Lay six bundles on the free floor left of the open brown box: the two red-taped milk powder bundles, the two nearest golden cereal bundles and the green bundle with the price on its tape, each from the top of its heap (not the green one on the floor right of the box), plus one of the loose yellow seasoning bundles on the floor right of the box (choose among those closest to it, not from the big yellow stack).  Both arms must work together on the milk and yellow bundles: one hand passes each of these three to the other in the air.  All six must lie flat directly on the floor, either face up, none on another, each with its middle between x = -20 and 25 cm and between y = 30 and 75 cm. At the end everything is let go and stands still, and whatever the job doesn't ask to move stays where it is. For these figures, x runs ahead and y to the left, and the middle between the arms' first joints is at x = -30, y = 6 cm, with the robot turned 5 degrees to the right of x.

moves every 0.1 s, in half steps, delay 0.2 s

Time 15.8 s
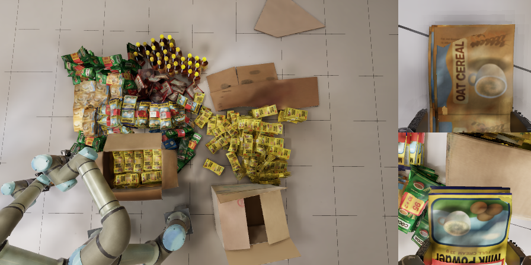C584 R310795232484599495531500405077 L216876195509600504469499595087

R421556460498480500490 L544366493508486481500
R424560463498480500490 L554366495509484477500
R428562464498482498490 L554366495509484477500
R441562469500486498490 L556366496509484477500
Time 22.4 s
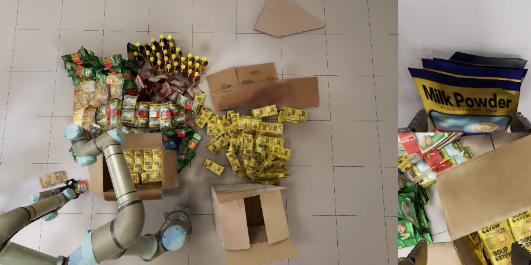C584 R354793259494598484593500464087 L274883183539591512470501595087

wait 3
R517504514500496500500 L489474496
R536506530500492500500 L479446493
R564512553500488500500 L470408516500492502500
R578512566500486500500 L473392541497484503500
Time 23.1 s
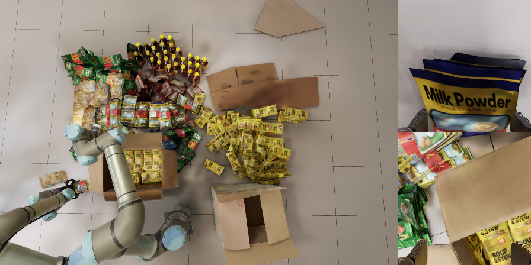C584 R357794261495598483594499466087 L272879183539591512470501595087

R592514577500484500500 L486394583495472505500
R593516581500482502500 L499408608493468505500
R596518584500482502500 L512420625492464507500
R597516582500482500500 L512420625492462507500
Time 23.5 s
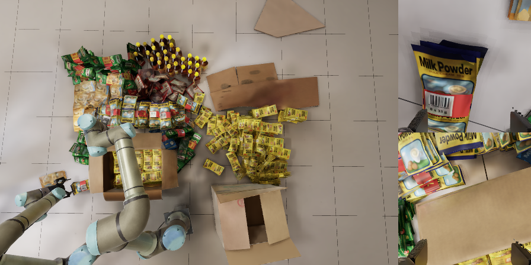C584 R373796274496598483597500476087 L270861195535592514456503590087

R597516582500484500500 L515424628492460507500
R597516582500482500500 L515428630490460506500
R597516582500482500500 L520438633490458508500
R599516583500482500500 L526444637490456508500
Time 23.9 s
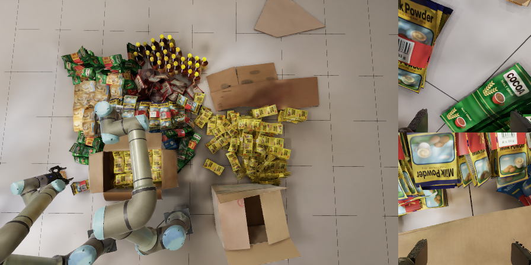C584 R391800289497598482599500487087 L272847218528595517435505576087

R599516583500484500500 L534458638490452508500
R597518582500482500500 L538466639490452508500
R597516582500482500500 L543480640488450508500
R597518582500482500500 L546488639488450508500
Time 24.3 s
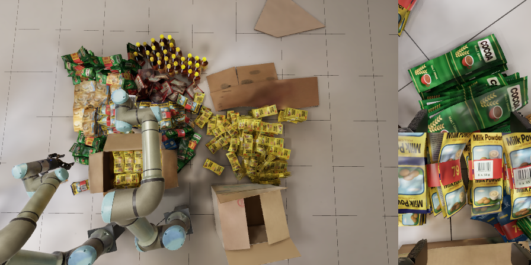C584 R409803305500598482600500498087 L277839243517597518415506553087

R597524580500484500500 L550494638488448508500
R596532578500482500500 L550494638488448508500
R585560563500484500500 L550496638488448508500
R573584552500486500500 L550498638488448508500
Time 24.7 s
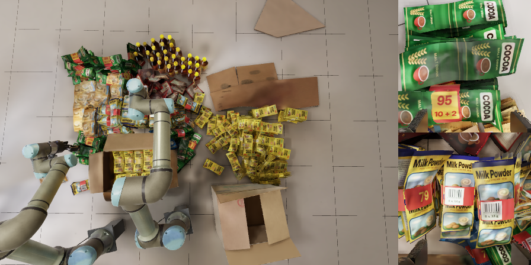C584 R427807319502598482600500509087 L286837269507599514403504523087

R546602526500492500500 L544516630490460506500
R528604510 L537532625493474505500
R510586494 L524542595498490502500
R506568493 L519538572
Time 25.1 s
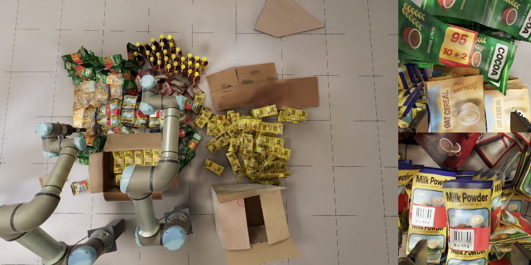C584 R437824326503598483599500516087 L293838293500600509400501496087

R501534494 L509524535
R500516498 L507510516
hold
hold
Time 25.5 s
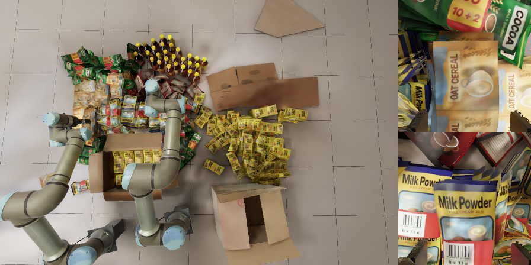C584 R437833325503598483599500516087 L295843302500600509400500495087

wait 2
R500518498 L504522501
R501538496500498500500 L502542502
R500552492 L501556504
R500548492 L501552504
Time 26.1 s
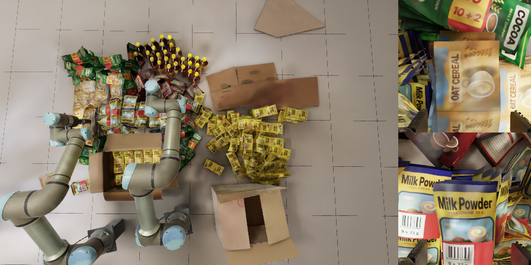C584 R437835325503598483599500516087 L296847302500600509400500495087

R500542492 L501544504
R501538494 L501538504
R501534494 L499534504
R501534494 L499534504
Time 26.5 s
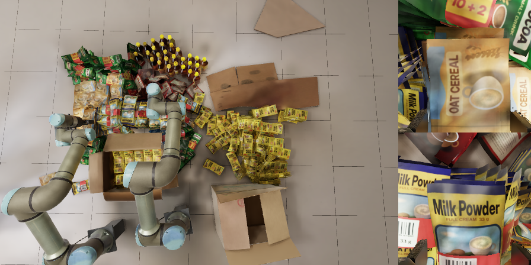C584 R438843324503598483599500517087 L296855303500600509400500495087

R501524494 L499524504
R501516496 L499514504
R500506498500500500460 L500504502500498500460
R500502498500500500460 L500502500500498500460
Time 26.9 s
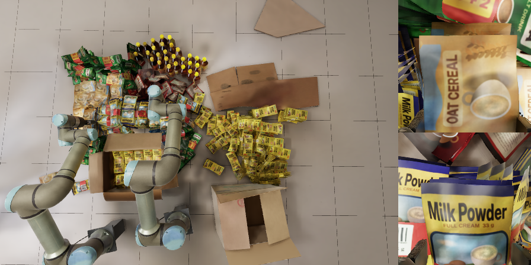C584 R438848323503598483599500517087 L296860303500600509400500495087

R500502498500500500460 L500500500500498500460
R500500498500500500460 L500502500500500500460
R500476498500500500460 L500478500500500500460
R500452498500500500460 L500454500500500502460
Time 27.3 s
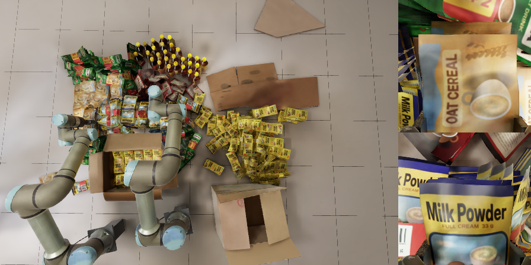C584 R438848323503598483599500517077 L296860304500600509400500494081

R500422500 L500420500
R502404502 L500404502
R501410504 L500412502
R500426502 L500428502
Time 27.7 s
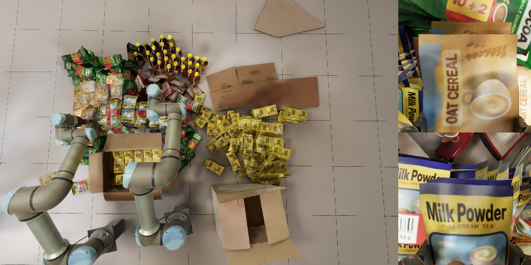C584 R438838322503598482599500517077 L296849303499600508400500494081

R500458502 L500460502
R500478502 L499478504
R500492502 L499494504
R500494502 L499494504
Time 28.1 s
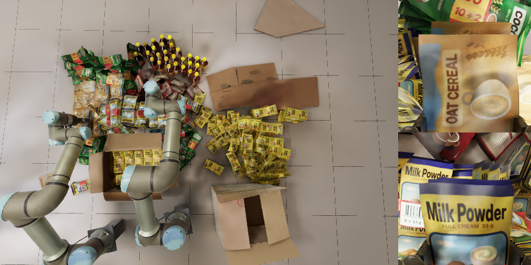C584 R438829322503598482599500517076 L296841303499600508400500494081

R500494502 L500496502
R500494502 L500496502
R500494502 L500496502
R500496500 L500496502
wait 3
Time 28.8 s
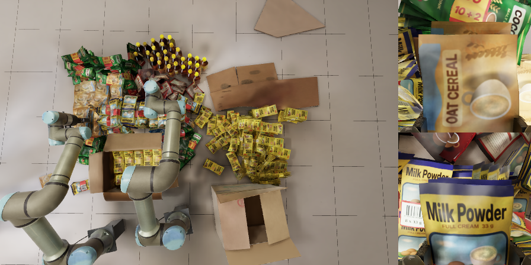C584 R438828323503598483599500517076 L296840304499600508400500494081

hold
R490484498 L485498476500508500490
R483468494500504500490 L468498450500516500490
R469444491500506500490 L443496412500526500490
R463430490500508500490 L431496393500530498490
R454416486500508500490 L420496376500534498490
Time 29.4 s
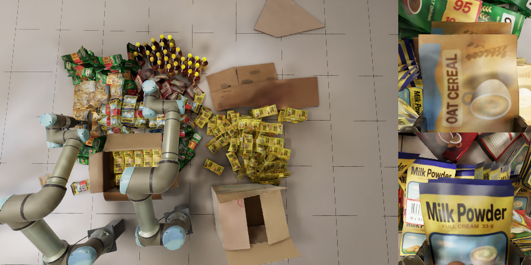C584 R435824322503598483599500515076 L291840296500600508400499502081

R450412483500510500490 L418496376500536500490
R441414477500512500490 L419496374500536500490
R435418472500514500490 L421496374500536500490
R427432460500514500490 L421502373500536500490
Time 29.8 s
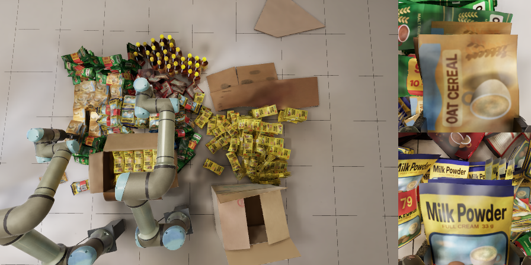C584 R427808319502598482600500509076 L276839274502600508403500525081

R422440455500514500490 L423506371500536500490
R418460445500516500490 L426514367500536500490
R417470441500516500490 L430518368500536500490
R415484437500516500490 L435526367500536500490
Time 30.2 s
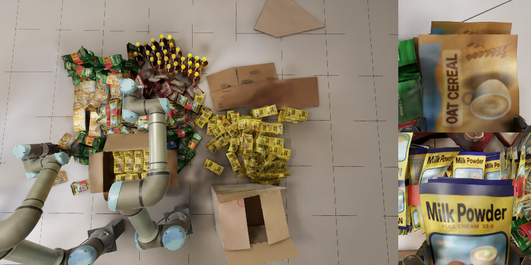C584 R413797311500598482600500499076 L262839250504600508411500546081

R413486436500516500490 L436530368500536500490
R414490434500518500490 L439538366500534500490
R414490434500518500490 L442544369500534500490
R416490435500516500490 L445548367500534500490
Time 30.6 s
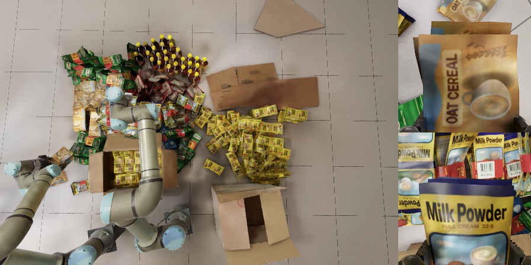C584 R397794299498598482599500489076 L250844226505600507424499565081

R414490434500516500490 L447550366500534500490
R416490435500516500490 L449552364498534500490
R414492434500518502490 L449552366498534500490
R414492434500516502490 L449554366498536500490
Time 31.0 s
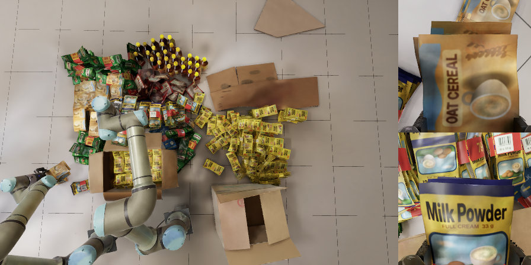C584 R382793287497598483598500478076 L240852202506600506440499580081

R414492434500516500490 L447554366500534500490
R414490434500516500490 L451558369500534498490
R416492435500518500490 L454560373498532498490
R416492435500516500490 L469576407498522500490
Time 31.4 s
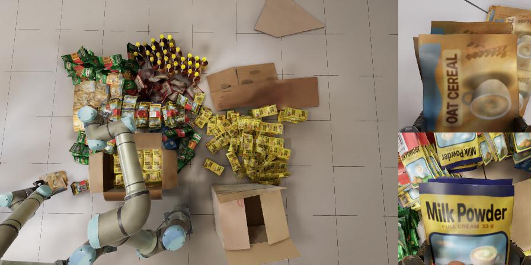C584 R366791275494598483595500468076 L230861178507600504459499591081

R416492435500516500490 L478588440500514500490
R414490434500516500490 L493586476
R414492434500518500490 L499572487
R414494434500518500490 L502556498
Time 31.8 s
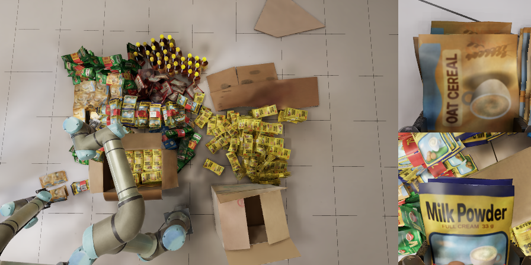C584 R350789263492598484591500458076 L225876165507600503470499595081

R413496436500518500490 L502548498
R413502436500518500490 L502532498
R413506438500518500490 L503520497
R413518438500518500490 L502508498500500500514
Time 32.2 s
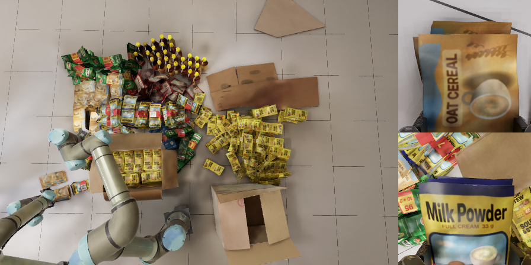C584 R335788251491598485585500448076 L225884165507600503470499595081

R413522440500518500490 L502506498498500500507
R413530440498520500490 L501474496498500500507
R414534443498520500490 L501446496
R416544445498520500490 L503400505503496497500
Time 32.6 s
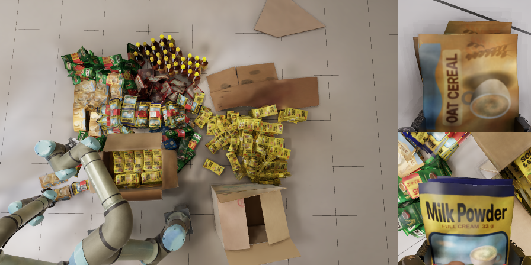C584 R319791240489598486578500438076 L225884165507600502470500595087

R417548449500520500490 L508378512504494491500
R418554452500520500490 L520362529507488485500
R420556452500520500490 L530364541509486479500
R424562453500520500490 L536366551511484478500
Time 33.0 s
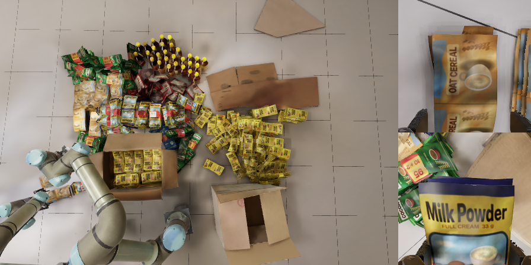C584 R304799231487598488570500428076 L226863168512599505467499594087

R426564455500520500490 L538364553511484478500
R435564461500516500490 L538364553511484478500
R446560468500514500490 L537364555509484477500
R456558474500512500490 L545370559509484477500
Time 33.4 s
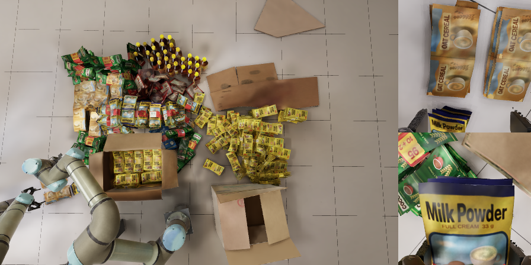C584 R290810222486598490560500420076 L233838177524596513457498590087

R460558477498510500490 L554376563509484477500
R469552483498508500490 L574400573508488481500
R475544484 L589420583507490487500
R488526491 L604456586504496493500
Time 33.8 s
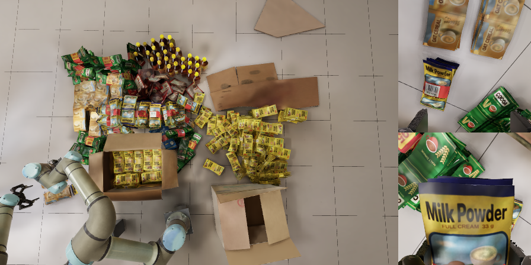C584 R283819218485598490555500416076 L242814189536591522448500586087

R495514497 L609478583
R500504500 L592498565
R500504500 L571500550
R500504500 L536502524
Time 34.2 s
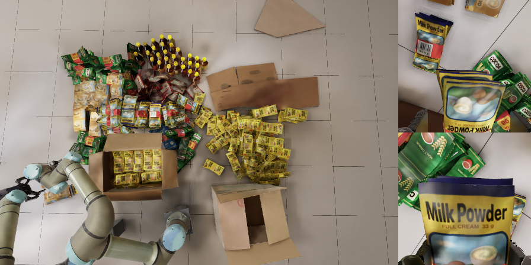C584 R281822217485598490554500416076 L261808204538589524447500585087

R500504500 L516502510
hold
hold
hold
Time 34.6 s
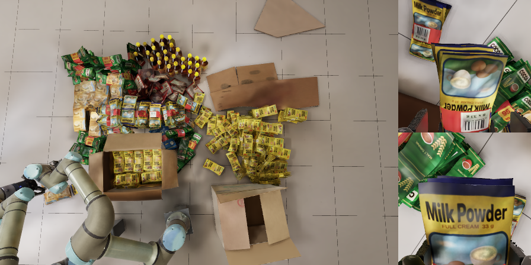C584 R281822217485598490554500416076 L265808207538589524447500585087

hold
L507522504500496500500
L515540507
L520552511
L520548511
L518542510
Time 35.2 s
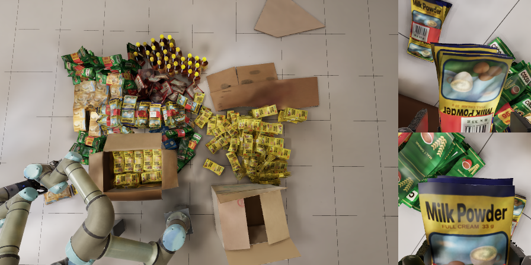C584 R281823217485598490554500416076 L267814208538589525445500584087

L516536510
L514532509
L514532509
L511524506
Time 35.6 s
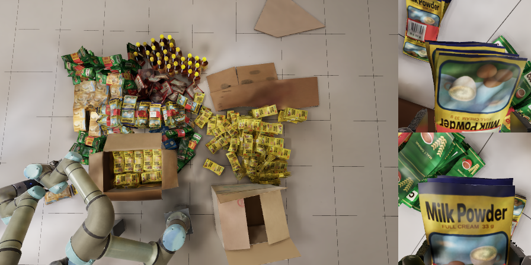C584 R281823217485598490554500416076 L270820210538589525445500584087

L507516504
L504506501500498498460
L504502501500498498460
L502500500500500500460
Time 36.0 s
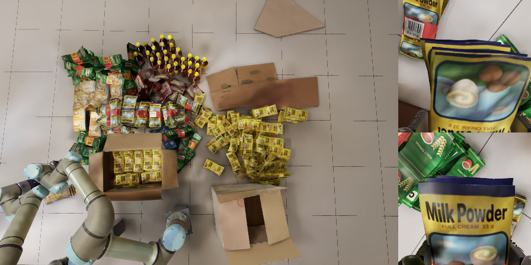C584 R281823217485598490554500416076 L272824211538589525445500584086

L500502500498500500460
L500502500500500500460
L500500500500500500460
hold
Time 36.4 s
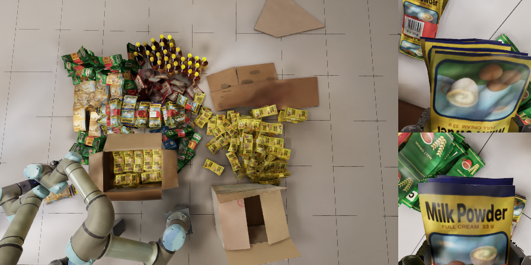C584 R281823217485598490554500416076 L272824211538589525445500583077

hold
hold
R500500500500500500514
R500500500500500500511
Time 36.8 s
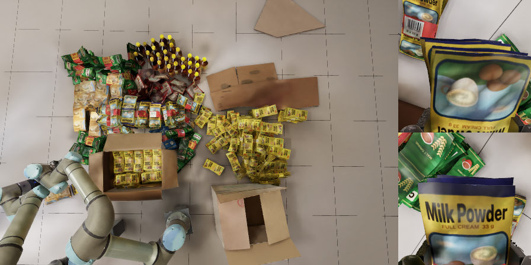C584 R281823217485598490554500416076 L272824211538589525445500583077

R505470503500500500511 L501528496
R511440506500500500507 L501556494
R537402516500492500500 L509582459500506502490
R558388527500486500500 L514586425498510502490
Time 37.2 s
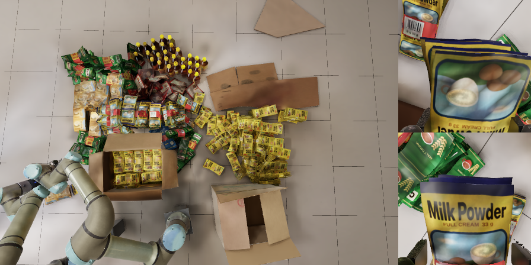C584 R282818218485598490554500416087 L272828211538589525445500583076

R596402537498472502500 L520582390497516503490
R617426544496462501500 L522574380497516503490
R638448544495456503500 L526568371499518504490
R639454540496456501500 L525568372499518504490
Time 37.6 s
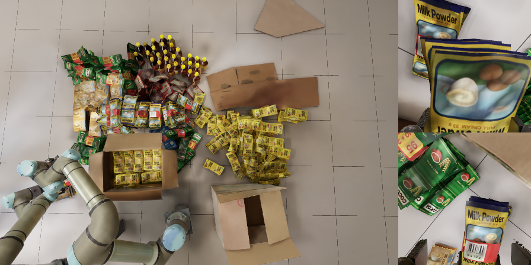C584 R297801224486598486566499425087 L275843194538590521452500588076

R645466529496456501500 L523568372499518504490
R649472522496456501500 L523570372499518504490
R653482511495460503500 L525572376497516503490
R652486506495462503500 L523576384497516503490
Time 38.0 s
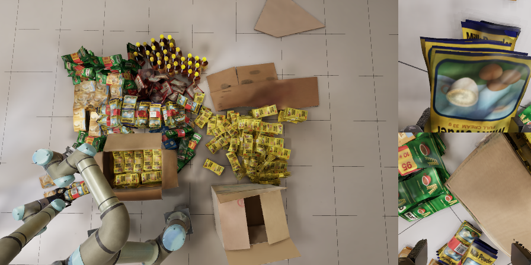C584 R323795230490597480585498447087 L280855170538591516462500593076

R653492500496462501500 L515584419500510502490
R654496498498462502500 L509592451500506502490
R655500494498462502500 L504582482
R653498494496462501500 L499566494
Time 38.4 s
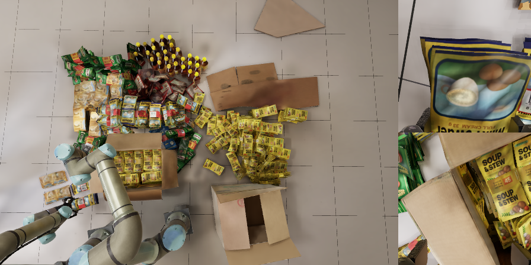C584 R351793231494597476595498469087 L284870154538592512469500595076

R653498494496462501500 L498550500
R653498494496464501500 L500544500
R649500493496464501500 L500528500
R642498494496466501500 L500518500
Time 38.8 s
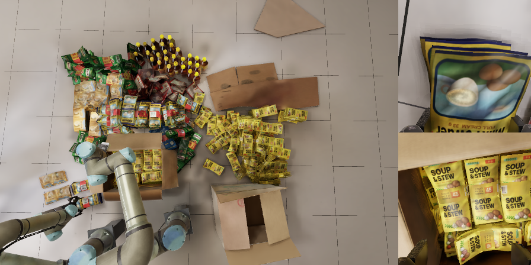C584 R379793230499596473600499493087 L284881153538592512470500595076

R616500494498472502500 L498506502500500500514
R589498497498480502500 L498504500500500500511
R546500498498488500500 L498500500500500500511
R521500498 L500500500502500500507
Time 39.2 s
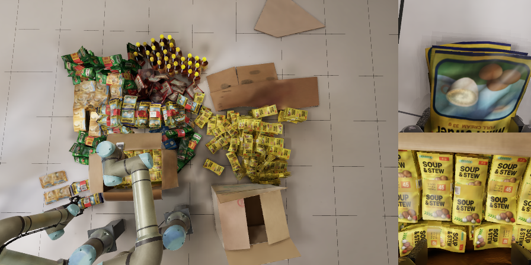C584 R401793229503596471599500512087 L284883153538592512470500595080

R501500496
hold
hold
hold
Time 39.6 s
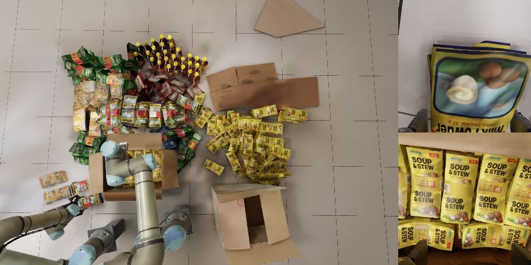C584 R403793229504596471599500514087 L284883153537592512470500595087

hold
R529500498500494500500 L490480498
R556502498500488502500 L482460496
R600502499498480502500 L470428506500502500500
R619502499498476502500 L468412516500504502500
R640502497498472502500 L472410553500508502500
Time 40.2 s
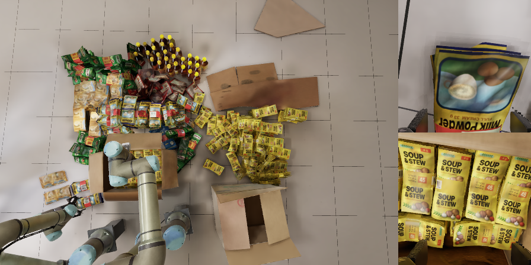C584 R412793229505595470598501520087 L281877153538592512470500595087

R640502497498470502500 L482422582501510504500
R646504499498468502500 L491434607501514504500
R644504498498468502500 L495436609501514504500
R644504498498470502500 L496440612499514504500
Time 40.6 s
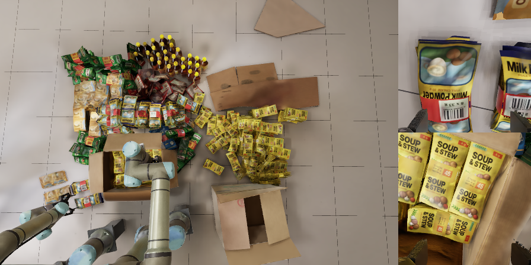C584 R437794228510595470592502539087 L278862165537592510476500597087

R644502498496470501500 L498440612499514504500
R646502499496470501500 L500446613501514504500
R646502499498470502500 L502450615501516504500
R644510498498470502500 L508458616501516504500
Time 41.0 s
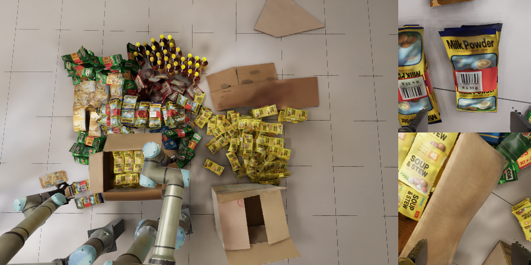C584 R464794228515594470583504556087 L277852185536593506485500599087

R642518498498470502500 L511462619501518506500
R635540498496470501500 L517472620501518506500
R629556499498470502500 L519478621501518506500
R613584500498472502500 L525488620499518504500
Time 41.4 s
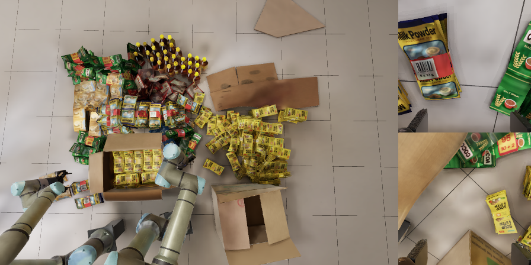C584 R490797228520594473571505571087 L279845206533594503496499600087

R598600501498476502500 L528494618499518504500
R571624501496482501500 L532500619499518504500
R555632502498484502500 L532502619501518506500
R533640501498488502500 L532502619501520506500
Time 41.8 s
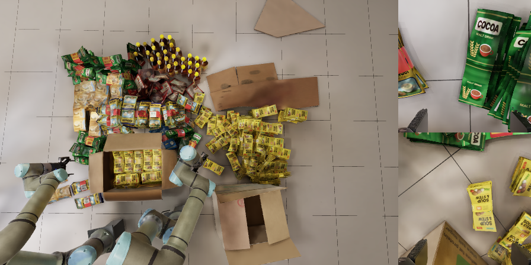C584 R509815228524594475558507581087 L284843228531595498507499600087

R524642503498490502500 L532502619499520506500
R516644503498492502500 L532506619499518504500
R514644503498492500500 L532510619499516504500
R512638501500494500500 L524524607502512502500
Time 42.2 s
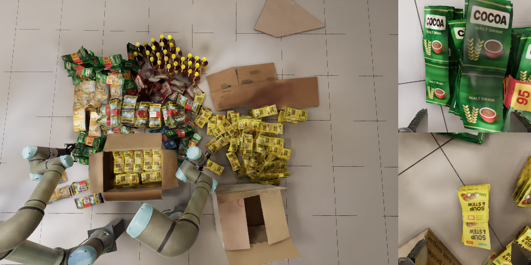C584 R514840229525594475553508585087 L289844250527596495519500598087

R512632501498494500500 L516534598500508502500
R512606503500494502500 L509538573
R508582502 L508532557
R504542501 L504518528
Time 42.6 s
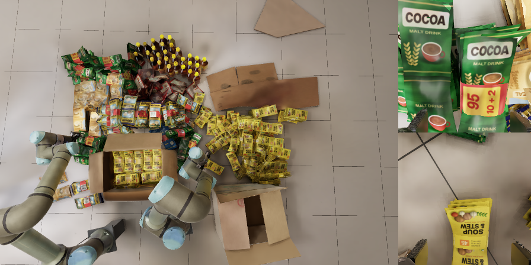C584 R516864229526594476549509587087 L292849268525597493525500597087

R502518500 L503508513
hold
hold
hold
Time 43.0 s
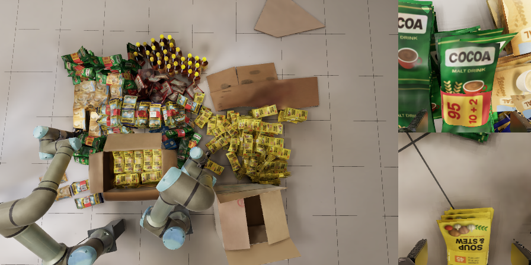C584 R517869230526594476548509587087 L293851272525597493525500597087

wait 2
R503522497500498500494 L507518495500500500487
R506542493500496500494 L514536491500500500487
R508554490500496500494 L517548489500500500487
R511548488 L514546493
R513542488 L511540496
